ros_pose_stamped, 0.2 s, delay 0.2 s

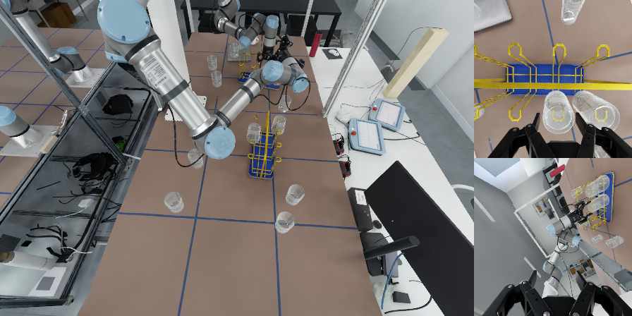R 545 -76 507, -30 95 5, -49 -11 -86, 88. L 560 272 174, 0 0 -100, 97 -25 0, 79. Camera 403 -1122 1004, -2 57 -82, 100 5 1
right_pose: {position: {x: 0.5449, y: -0.0758, z: 0.5072}, orientation: {x: -0.684, y: 0.076, z: 0.292, w: 0.664}}
right_gripper: {position: 0.0878}
left_pose: {position: {x: 0.5596, y: 0.2723, z: 0.1740}, orientation: {x: -0.790, y: -0.613, z: 0.001, w: 0.001}}
left_gripper: {position: 0.0794}

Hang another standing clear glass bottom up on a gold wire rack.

right_pose: {position: {x: 0.5451, y: -0.0760, z: 0.5070}, orientation: {x: -0.684, y: 0.077, z: 0.292, w: 0.664}}
right_gripper: {position: 0.0877}
left_pose: {position: {x: 0.5600, y: 0.2720, z: 0.2046}, orientation: {x: -0.789, y: -0.614, z: 0.001, w: 0.003}}
left_gripper: {position: 0.0789}
